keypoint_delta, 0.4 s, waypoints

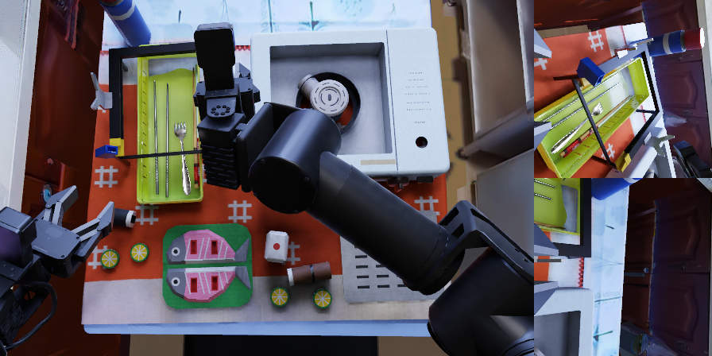R -76 673 294, -6 67 74, 100 0 8, 25. L -298 717 96, 32 56 77, 92 0 -38, 60. Camera 843, -2 98 19, 100 2 0

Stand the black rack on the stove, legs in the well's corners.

R490500501494500500503500501 L498501489499500500509500499
